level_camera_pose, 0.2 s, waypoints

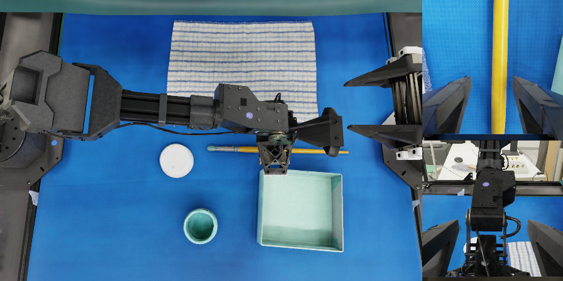R 198 382 136, -100 -1 1, 2 -2 100, 59. L 129 642 130, 15 99 0, -1 0 -100, 35. Camera 666, -1 98 22, 100 1 0
R550595284400499501502498600059 L532660283515599500499500400035

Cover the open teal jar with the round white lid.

L533650282517599500498500400036
